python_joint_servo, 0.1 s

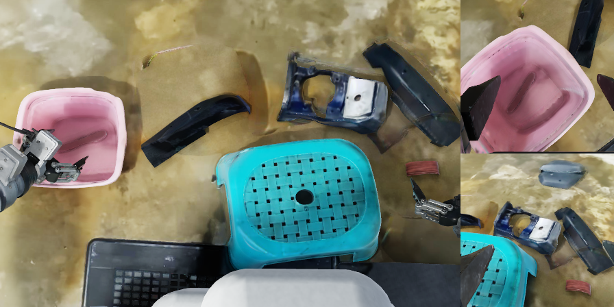R joints -126 63 70 136 33 -26 -23, 306 -331 389, 79 21 -58, 28 -96 3, 101. L joints 102 -40 -58 -111 -17 31 44, 368 388 290, 54 -32 -78, -59 -80 -9, 88. Camera 107 52 1444, 21 0 -98, 2 -100 0
right.servo_j([-2.208, 1.107, 1.219, 2.378, 0.584, -0.447, -0.396])
right.gripper.move(0.101)
left.servo_j([1.784, -0.705, -1.017, -1.935, -0.304, 0.543, 0.775])
left.gripper.move(0.088)

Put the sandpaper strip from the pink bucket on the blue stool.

left.servo_j([1.556, -0.476, -0.734, -1.746, -0.300, 0.531, 0.818])
left.gripper.move(0.069)
